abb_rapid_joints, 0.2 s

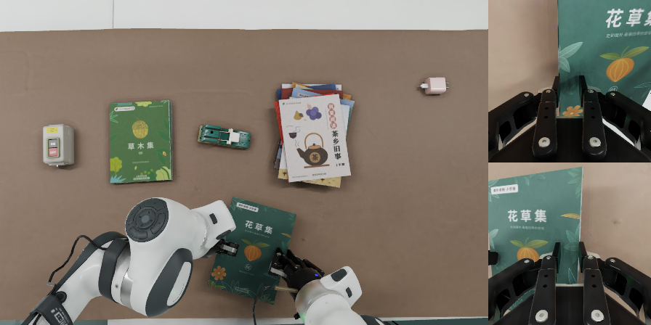R joints 28 -19 20 -164 -1 169 67, 313 -86 74, 34 23 -91, -24 -92 -32, 26. L joints -25 -2 -16 -136 -29 128 -2, 333 66 70, -27 -26 -93, -24 -92 33, 26. Camera 455 11 861, 11 0 -99, -1 -100 0
T_ROB_R: MoveAbsJ [27.9,-19.5,19.6,-164.2,-0.6,169.5,67.0], vmax, fine, tool0;
T_ROB_R: g_MoveTo 26.2;
T_ROB_L: MoveAbsJ [-25.3,-2.3,-16.1,-136.3,-28.5,128.0,-2.3], vmax, fine, tool0;
T_ROB_L: g_MoveTo 26.1;

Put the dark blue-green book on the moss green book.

T_ROB_R: MoveAbsJ [34.5,-23.4,15.4,-162.6,3.4,167.8,63.7], vmax, fine, tool0;
T_ROB_L: MoveAbsJ [-26.2,-4.0,-16.4,-134.2,-34.6,124.7,0.5], vmax, fine, tool0;
